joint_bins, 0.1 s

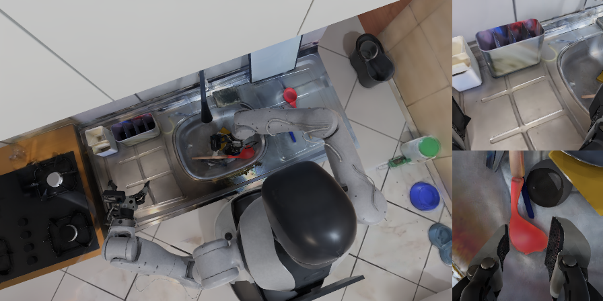R joints 7 -86 -37 -71 16 -16 48, 371 33 -12, -18 23 -96, 94 -24 -24, 36. L joints 96 -73 -149 -118 15 -50 -71, 352 453 271, 90 -34 -28, -36 -93 -2, 121. Camera 194 137 1345, 13 -5 -99, -35 -94 0

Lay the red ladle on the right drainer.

125 124 129 132 127 127 128 79 128 128 128 128 128 128 128 255
